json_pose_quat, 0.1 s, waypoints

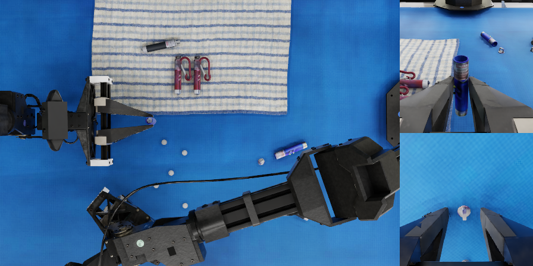R -176 106 15, 2 13 -99, 65 75 11, 28. L -1 71 77, -1 -100 -1, -100 1 0, 12. Camera -20 -14 860, 0 -1 -100, -2 -100 1
{"right": {"position": [-0.176, 0.106, 0.015], "rotation": [0.012, -0.347, -0.935, -0.065], "gripper": 0.028}, "left": {"position": [-0.001, 0.071, 0.077], "rotation": [0.501, 0.501, -0.504, 0.495], "gripper": 0.012}}

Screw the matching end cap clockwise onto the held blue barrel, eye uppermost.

{"right": {"position": [-0.176, 0.107, 0.017], "rotation": [0.013, -0.347, -0.935, -0.066]}, "left": {"position": [-0.001, 0.071, 0.076], "rotation": [0.499, 0.502, -0.504, 0.494], "gripper": 0.000}}
